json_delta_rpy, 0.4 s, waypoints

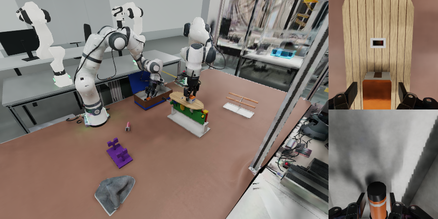R 30 -54 55, 10 -45 -89, 97 22 0, 42. L 464 11 228, 0 0 -100, -8 100 0, 68. Camera 1050 -716 775, -63 52 -58, 64 77 0

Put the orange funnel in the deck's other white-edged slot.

{"right": {"position": {"x": -0.2, "y": 0.0, "z": -0.9}, "rotation": {"roll": 0.0, "pitch": 0.0, "yaw": -0.2}, "grip": 0.21}, "left": {"position": {"x": -0.1, "y": -0.1, "z": 0.0}, "rotation": {"roll": -0.1, "pitch": 0.0, "yaw": 0.0}}}
